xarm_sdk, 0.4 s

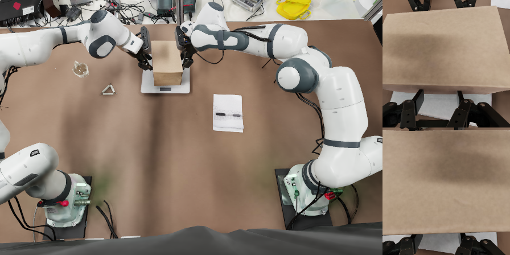R 616 12 88, -7 43 -90, 100 9 -4, 61. L 602 171 113, 9 -41 -91, -99 -12 -4, 60. Camera -150 -2 1039, 38 -2 -92, -4 -100 1
right.set_servo_cartesian([616.3, 11.5, 88.4, -177.7, -26.1, 94.3])
right.set_gripper_position(593)
left.set_servo_cartesian([601.9, 170.5, 113.0, -177.6, -24.7, -83.9])
left.set_gripper_position(577)

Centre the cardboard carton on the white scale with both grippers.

right.set_servo_cartesian([616.2, 26.7, 81.3, -179.7, -28.2, 96.5])
right.set_gripper_position(588)
left.set_servo_cartesian([600.2, 167.8, 84.5, -180.1, -28.1, -83.7])
left.set_gripper_position(581)
